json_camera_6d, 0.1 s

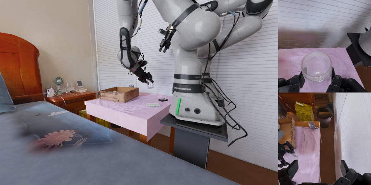R 210 -375 1065, -38 81 45, 59 -17 79, 89. L 97 -84 992, 71 61 37, 58 -19 -79, 53. Camera 234, 0 -98 -19
{"right": {"position": [0.210, -0.375, 1.065], "rotation": [-0.712, -0.568, 0.412, 0.591, -0.167, 0.789], "gripper": 0.089}, "left": {"position": [0.097, -0.084, 0.992], "rotation": [0.410, -0.770, 0.488, 0.578, -0.195, -0.792], "gripper": 0.053}}

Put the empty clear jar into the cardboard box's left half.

{"right": {"position": [0.210, -0.375, 1.065], "rotation": [-0.712, -0.568, 0.412, 0.591, -0.167, 0.789], "gripper": 0.089}, "left": {"position": [0.092, -0.084, 0.991], "rotation": [0.393, -0.764, 0.512, 0.579, -0.226, -0.783], "gripper": 0.013}}
